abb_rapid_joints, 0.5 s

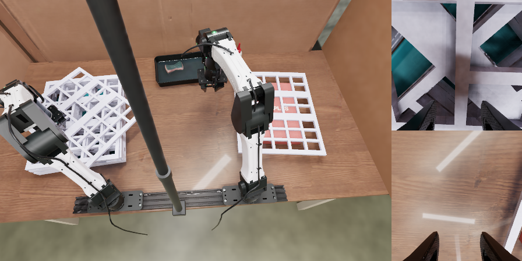R joints 18 117 117 -89 -1 16, 380 -126 189, 6 0 -100, 4 -100 0, 38. L joints 40 109 86 -64 -1 -11, 281 487 105, 4 3 -100, 77 -63 1, 40. Camera -162 -45 873, 47 -2 -88, -5 -100 -1
T_ROB_R: MoveAbsJ [17.6,117.0,116.8,-88.6,-1.2,15.6], vmax, fine, tool0;
T_ROB_R: g_MoveTo 38.4;
T_ROB_L: MoveAbsJ [39.8,109.0,85.6,-64.1,-1.1,-11.0], vmax, fine, tool0;
T_ROB_L: g_MoveTo 40.3;

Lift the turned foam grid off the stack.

T_ROB_R: MoveAbsJ [21.4,122.4,123.3,-90.2,-0.7,19.8], vmax, fine, tool0;
T_ROB_R: g_MoveTo 38.6;
T_ROB_L: MoveAbsJ [39.8,108.7,85.4,-64.0,-1.7,-11.3], vmax, fine, tool0;
T_ROB_L: g_MoveTo 40.4;
